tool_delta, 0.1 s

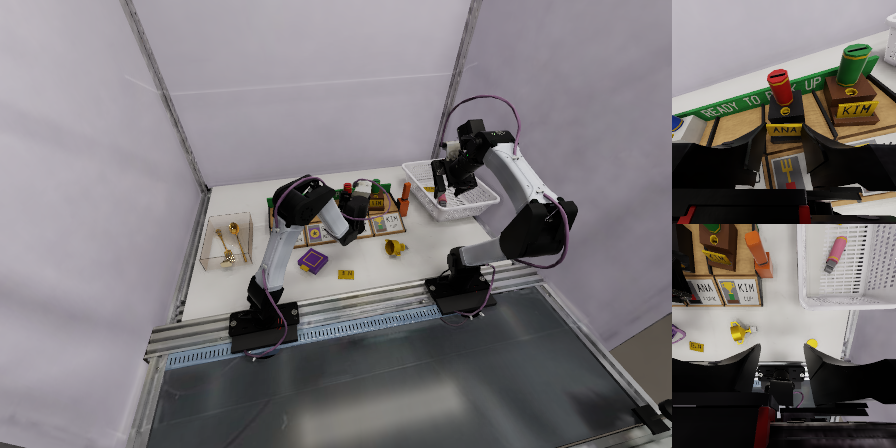R 360 527 725, -11 83 55, 98 0 20, 70. L 50 655 830, -5 7 100, 98 21 3, 53. Camera 756, 0 68 74, 100 0 0

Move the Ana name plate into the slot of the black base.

R500500500500500500501 L497501500500500499459
